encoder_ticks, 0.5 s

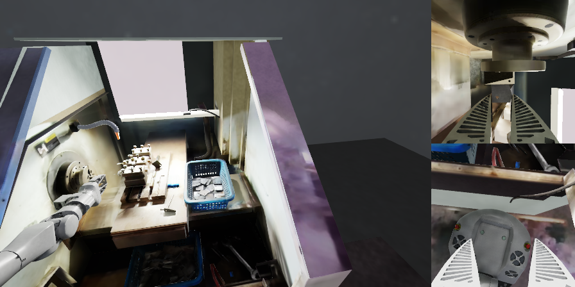R joints -87 5 -23 -119 -11 -73 -7, 200 -62 -207, 20 6 -98, 26 -97 0, 119. L joints 39 55 29 -62 -153 -2 -12, 710 580 63, 95 18 -26, 26 3 96, 38. Base. Camera 52 26 647, 87 0 -50, -1 -100 -1
1056,2105,1790,692,1926,1212,1973,119,2486,2671,2380,1340,304,2025,1913,38,0,0,2048

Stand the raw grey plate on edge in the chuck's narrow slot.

1056,2105,1790,692,1926,1212,1973,119,2481,2671,2382,1367,306,2051,1905,25,0,0,2048
